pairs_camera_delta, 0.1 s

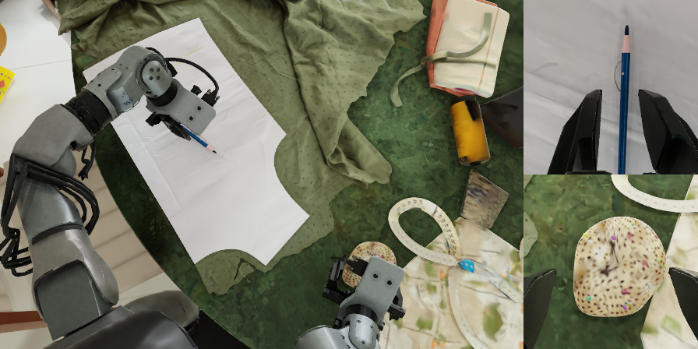R 170 160 756, 29 -41 86, 89 44 -10, 82. L -124 -79 835, 30 46 83, -60 77 -21, 26. Camera 812, 0 -27 -96

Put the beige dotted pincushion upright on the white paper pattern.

R: position x=+11 y=-2 z=+27 rotation rx=-3.2 ry=+0.1 rz=+2.8 | L: position x=-3 y=+5 z=+16 rotation rx=-0.3 ry=-0.8 rz=+0.8 grip=-5
